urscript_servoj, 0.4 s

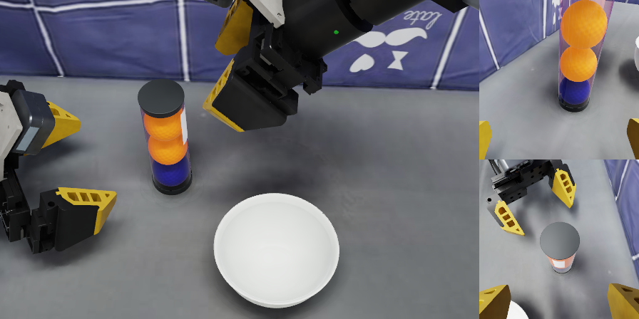R joints 33 123 113 -46 -35 -38, 396 60 172, 8 73 -68, 99 -13 -2, 65. L joints 4 112 41 34 63 33, 387 194 59, 43 -86 -27, -89 -46 2, 93. Camera 7 49 583, 59 -1 -81, -1 -100 0
servoj([0.5767, 2.1537, 1.9722, -0.7943, -0.6024, -0.6671]) # right
rq_move(76) # right
servoj([0.0769, 1.9519, 0.7230, 0.5864, 1.0995, 0.5686]) # left
rq_move(0) # left

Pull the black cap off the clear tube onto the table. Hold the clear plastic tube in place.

servoj([0.5823, 2.1763, 2.0066, -0.7928, -0.6428, -0.6842]) # right
servoj([0.0703, 1.9629, 0.7238, 0.5800, 1.1411, 0.5893]) # left
